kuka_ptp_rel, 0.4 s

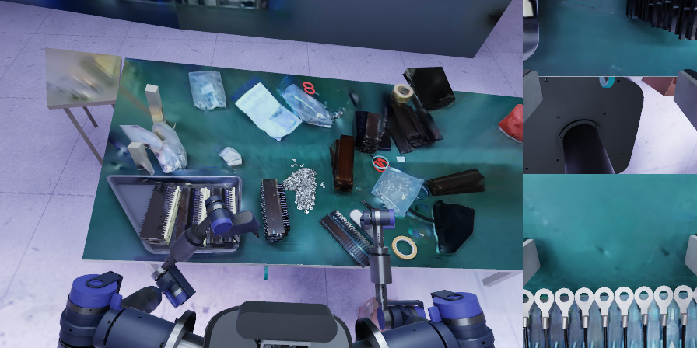R joints 113 -86 -78 -93 -17 102 48, 505 -428 19, 24 -30 -92, -77 -64 1, 86. L joints 52 97 -59 -104 -29 119 -74, 392 96 174, 6 -32 -95, 13 -94 32, 75. Camera -99 46 1339, 56 1 -83, 4 -100 2

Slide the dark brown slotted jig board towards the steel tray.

R: PTP_REL {A1 -0.77, A2 -2.59, A3 -0.66, A4 -1.44, A5 -3.20, A6 1.78, A7 4.88}
R: GRIP(85.9)
L: PTP_REL {A1 1.10, A2 0.32, A3 0.99, A4 -0.86, A5 0.68, A6 -1.14, A7 -0.97}
L: GRIP(68.5)
